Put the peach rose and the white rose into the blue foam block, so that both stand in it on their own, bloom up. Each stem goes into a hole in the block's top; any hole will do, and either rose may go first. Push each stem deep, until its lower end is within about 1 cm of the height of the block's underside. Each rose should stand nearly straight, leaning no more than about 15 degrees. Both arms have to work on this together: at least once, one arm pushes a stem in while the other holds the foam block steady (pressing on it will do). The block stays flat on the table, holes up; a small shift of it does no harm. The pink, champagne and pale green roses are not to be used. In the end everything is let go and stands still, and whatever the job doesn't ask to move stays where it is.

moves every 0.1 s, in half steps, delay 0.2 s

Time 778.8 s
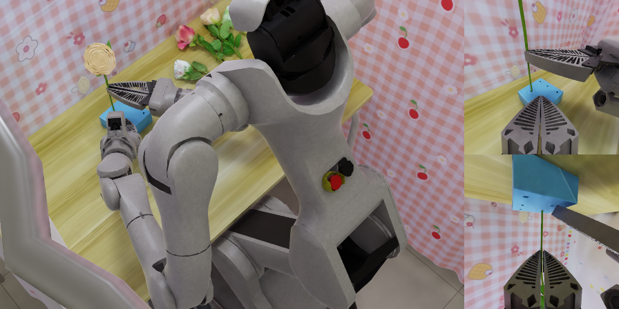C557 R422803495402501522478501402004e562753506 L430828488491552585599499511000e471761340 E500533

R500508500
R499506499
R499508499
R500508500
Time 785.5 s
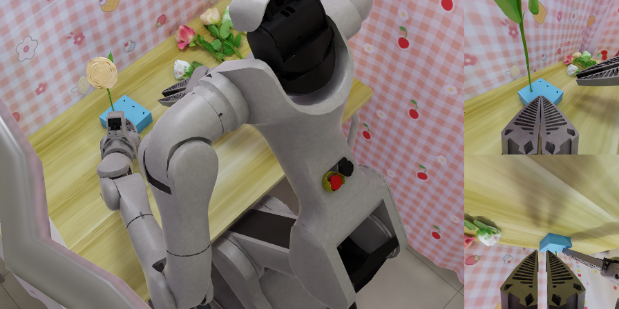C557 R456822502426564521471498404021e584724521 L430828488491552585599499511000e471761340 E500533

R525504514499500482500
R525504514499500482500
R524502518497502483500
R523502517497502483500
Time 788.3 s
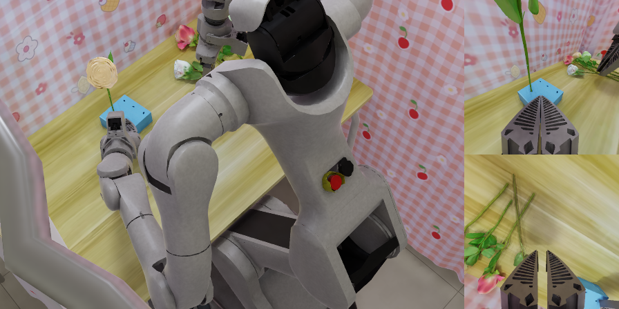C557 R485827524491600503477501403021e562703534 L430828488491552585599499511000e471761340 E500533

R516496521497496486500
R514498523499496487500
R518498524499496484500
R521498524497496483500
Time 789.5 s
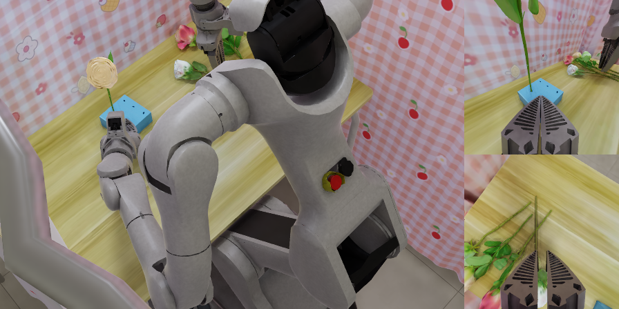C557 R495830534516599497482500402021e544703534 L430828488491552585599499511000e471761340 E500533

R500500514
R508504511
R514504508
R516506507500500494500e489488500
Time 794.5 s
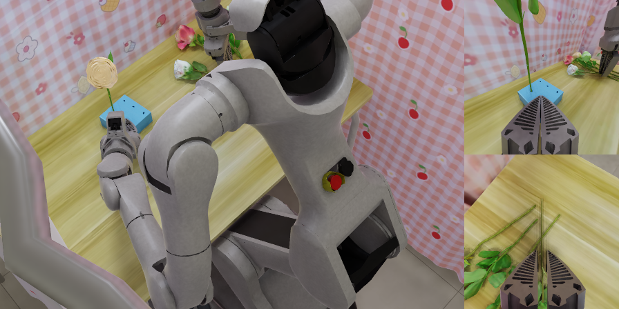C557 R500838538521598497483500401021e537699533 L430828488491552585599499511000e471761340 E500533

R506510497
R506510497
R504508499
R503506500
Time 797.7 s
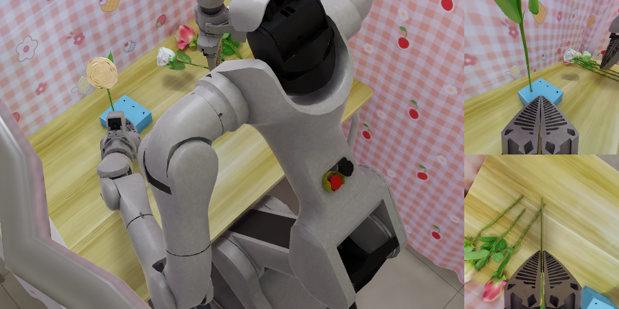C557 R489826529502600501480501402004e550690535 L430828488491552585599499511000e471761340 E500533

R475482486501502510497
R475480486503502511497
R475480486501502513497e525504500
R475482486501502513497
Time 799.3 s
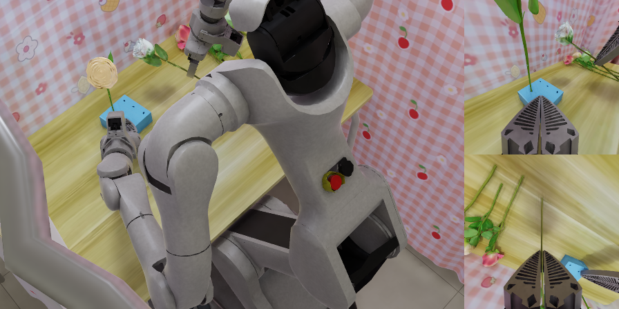C557 R473815518474596507475501403004e563691535 L430828488491552585599499511000e471761340 E500533

R477484486501502510497
R477486486503502511497
R477486483503502511497
R480486483501502510497
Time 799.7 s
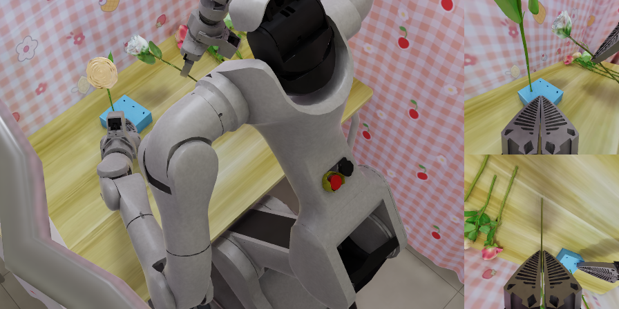C557 R467812516467594510474501403004e565692534 L430828488491552585599499511000e471761340 E500533

R480486483501502510497
R486490489501502507497
R470476479504500518497
R451460467507500533497
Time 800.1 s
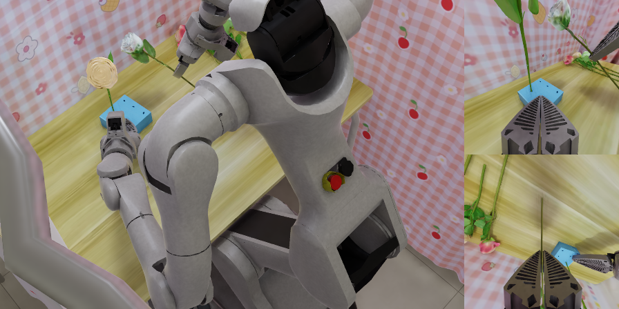C557 R464810513461592511473500404004e567694534 L430828488491552585599499511000e471761340 E500533

R458458460506502537497e554544483
R469458466506500537497e558546479
R475462469507500535497
R473462473507500535497
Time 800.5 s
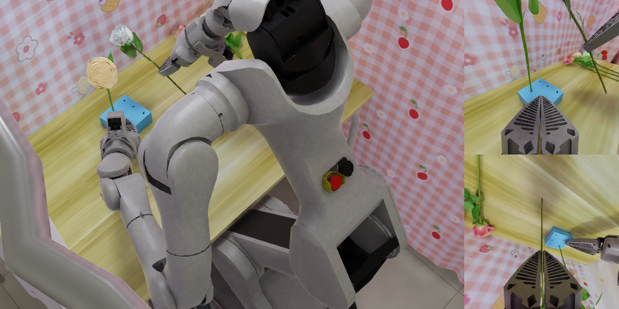C557 R453799507438577517474500403004e574700531 L430828488491552585599499511000e471761340 E500533

R473462470504498535497
R475464472506500534497
R475464472506500534497
R473468467506498534497
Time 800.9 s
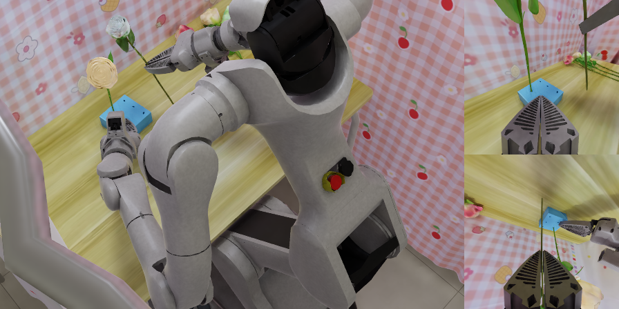C557 R447790503421558520476500403004e581706528 L430828488491552585599499511000e471761340 E500533

R486490480504500521497
R496510487500500508497
R497508494500500506497
R496504499
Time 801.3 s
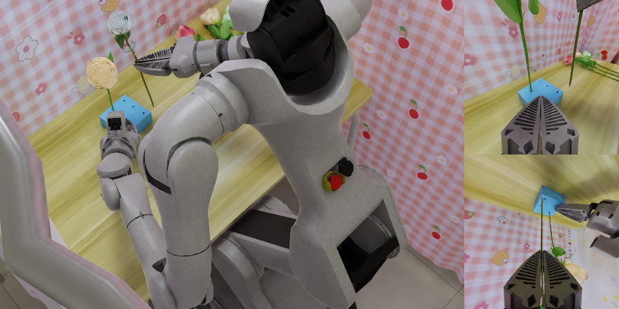C557 R442784498411541521477500403004e580713527 L430828488491552585599499511000e471761340 E500533

R496506499501500504497
R496504499
R497506497501500504497
R496502499
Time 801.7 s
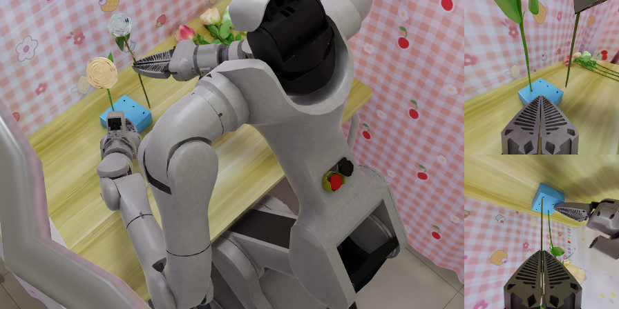C557 R441785498410537521477499403004e579715527 L430828488491552585599499511000e471761340 E500533

R496506499500500503497
R496502499501500504497
R496502499501500504497
R496504499501500504497
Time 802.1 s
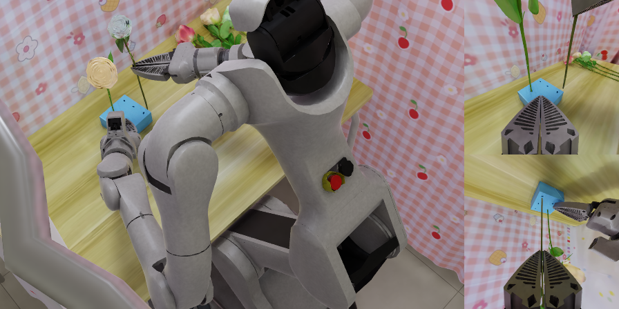C557 R440785497409535521477499403004e578717527 L430828488491552585599499511000e471761340 E500533

R496504499501500504497
R496504499501500504497
hold
hold
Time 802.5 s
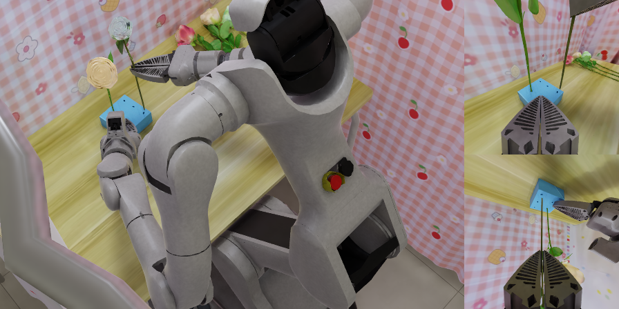C557 R439786496407531521478500402004e577719526 L430828488491552585599499511000e471761340 E500533

Re506508494
Re506508494
R504508499
R501504496
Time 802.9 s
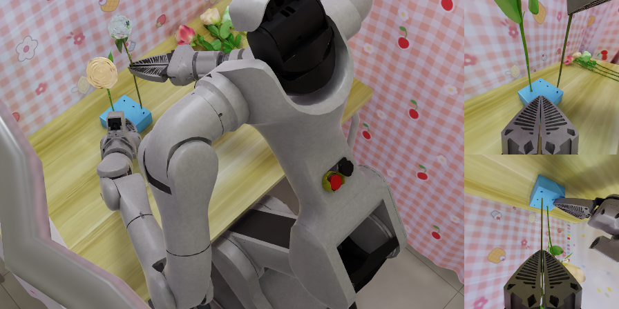C557 R439785497407530522477500403004e577720526 L430828488491552585599499511000e471761340 E500533

hold
hold
hold
hold
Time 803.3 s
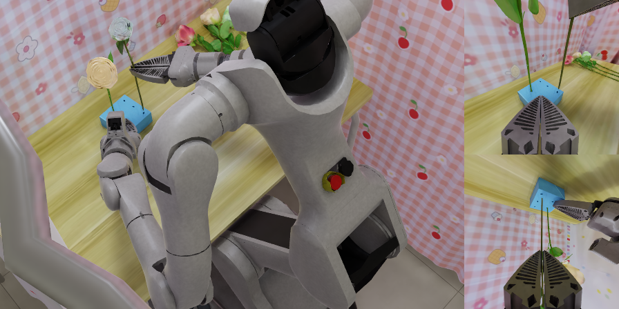C557 R439786497407531521477500403004e577720526 L430828488491552585599499511000e471761340 E500533

hold
hold
R500502503
R501504501500500503497
R500504503
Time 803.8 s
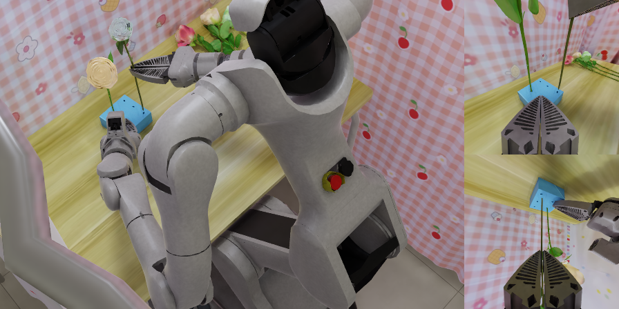C557 R439786496407531521478500402004e577721525 L430828488491552585599499511000e471761340 E500533

R501504504
R500502503
R500504503
R499504501
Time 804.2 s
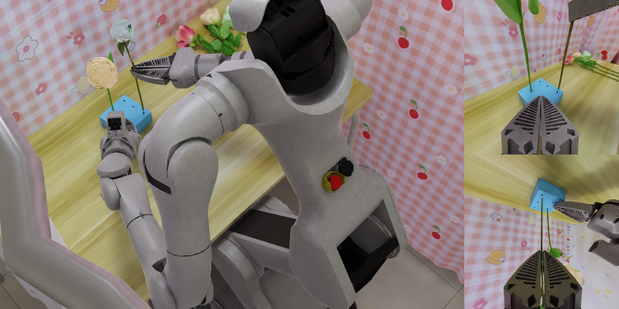C557 R439787497407530521478500402004e577721525 L430828488491552585599499511000e471761340 E500533

R499502501
R499502501
R499504501
R499504501e504512493
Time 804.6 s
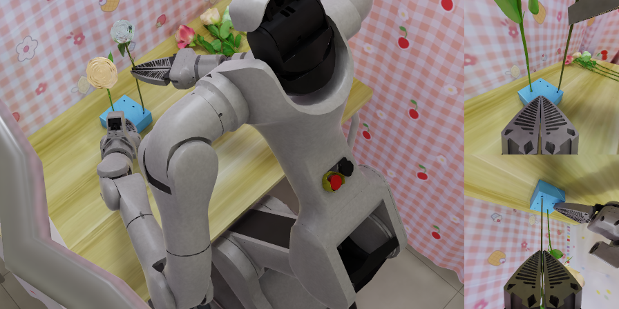C557 R440788497407530521478500403004e577722525 L430828488491552585599499511000e471761340 E500533

R499502501e504512493
R504508501
R501506501
hold
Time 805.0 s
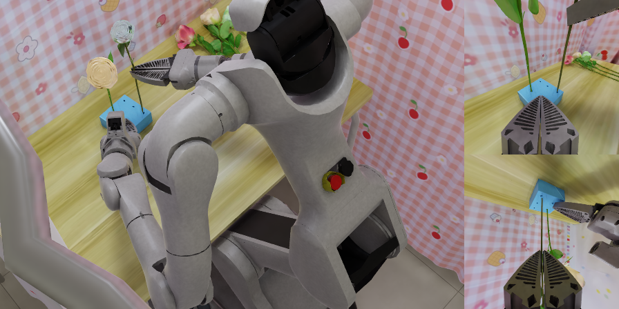C557 R439789496407529521478499402004e578723524 L430828488491552585599499511000e471761340 E500533

hold
hold
hold
hold
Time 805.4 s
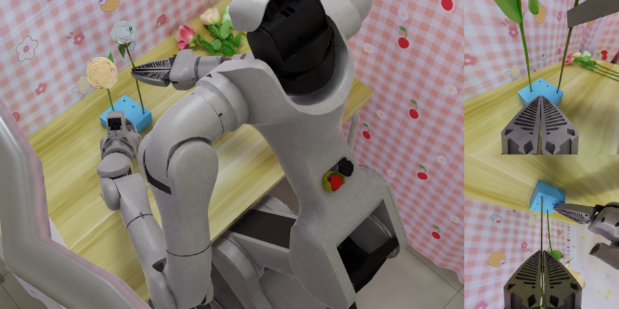C557 R439789497407530521478500403004e578723524 L430828488491552585599499511000e471761340 E500533

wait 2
R500502500
R500504500
R501504501
R501502501
R500502500
R500504500
R499504501
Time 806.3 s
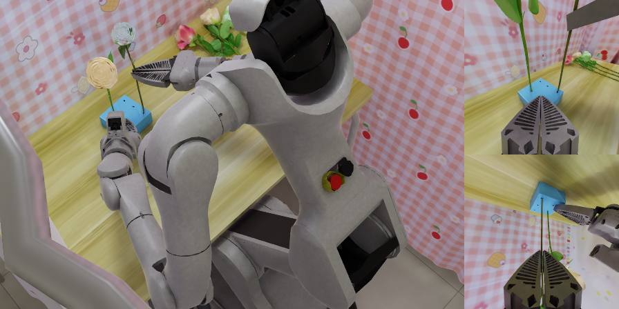C557 R440790497407530521478500402004e578723524 L430828488491552585599499511000e471761340 E500533

R500504500
R500504500
R500504500
R500504500
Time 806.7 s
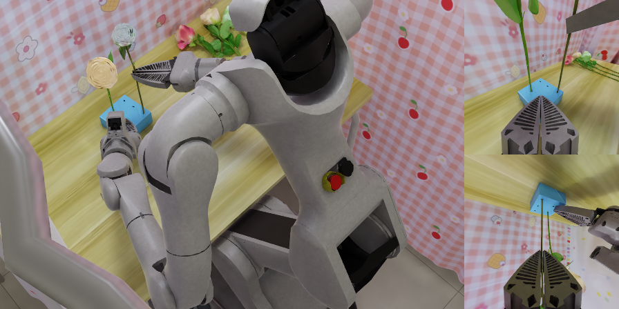C557 R440791497407530521478500403004e577724524 L430828488491552585599499511000e471761340 E500533

R499504499
R499504499
R500504500e504510493
R500504503e506510494
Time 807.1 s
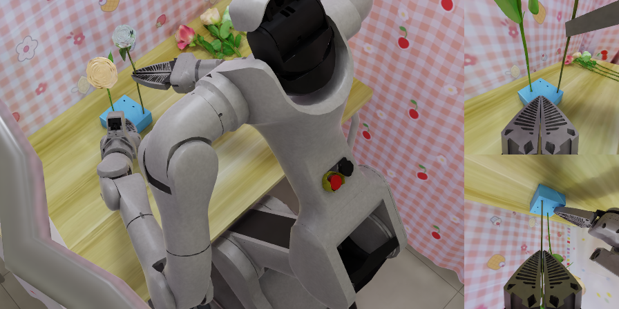C557 R440792497407530521478500402004e577725524 L430828488491552585599499511000e471761340 E500533

R504510501
R503508500
R501508499
R500508500
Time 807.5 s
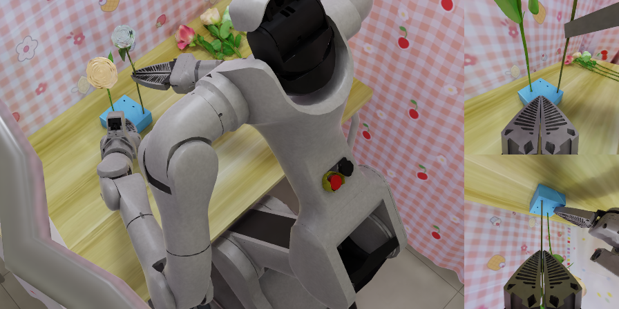C557 R439793497407529521478500403004e578726523 L430828488491552585599499511000e471761340 E500533

R500506500
R500504500
R500504500
R500504500
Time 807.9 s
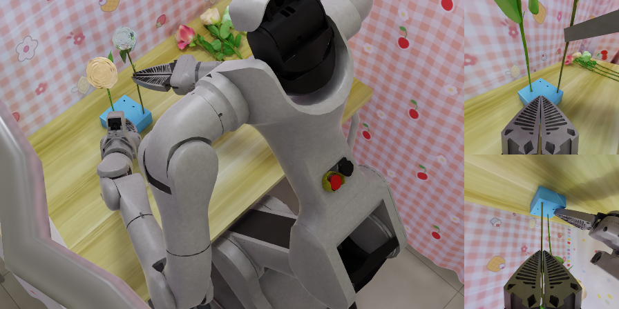C557 R439794497407530521478500403004e577726523 L430828488491552585599499511000e471761340 E500533

R500506500
R500506500
R500504500
hold
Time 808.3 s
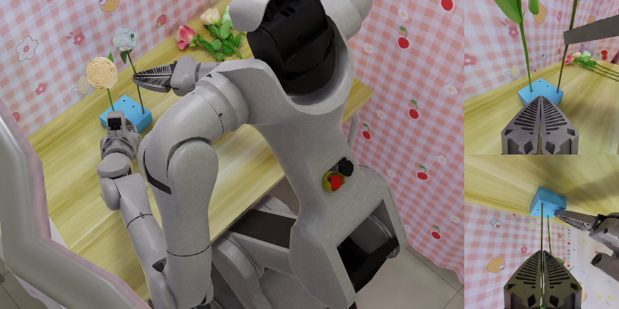C557 R440795497407530521478500403004e577727523 L430828488491552585599499511000e471761340 E500533

R500504500
R500504500
R500504500
R500504500
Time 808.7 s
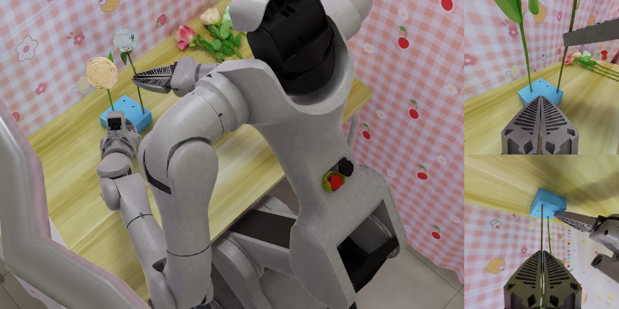C557 R440796497407530521478500403004e577727523 L430828488491552585599500511000e471761340 E500533

R500506500
R500506500
R499504499
R500504500
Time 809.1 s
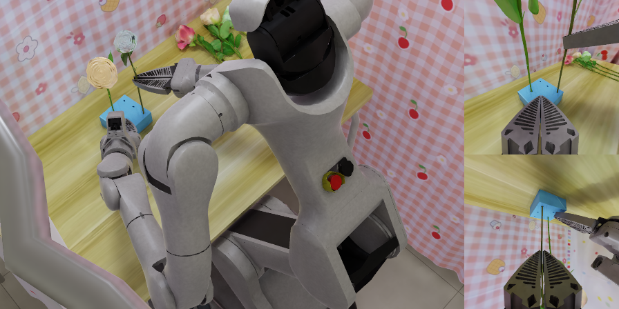C557 R440797497407530521478500403004e577728522 L430828488491552585599500511000e471761340 E500533

R500504500
R500506500
R500506500
R500504500
